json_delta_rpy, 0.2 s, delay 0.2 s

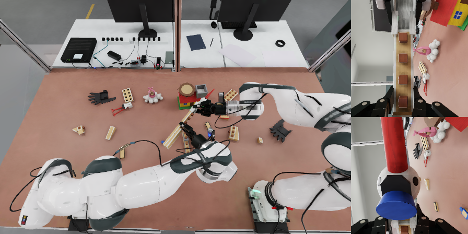R 441 -104 266, 10 98 -18, -14 -16 -98, 39. L 333 -28 265, 76 61 -23, -13 -20 -97, 32. Camera 1 -1 1046, 44 1 -90, 1 -100 -1

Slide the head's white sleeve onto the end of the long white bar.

{"right": {"position": {"x": 0.7, "y": -0.9, "z": -0.3}, "grip": 0.00}, "left": {"position": {"x": 0.0, "y": 0.0, "z": 0.4}, "grip": 0.00}}
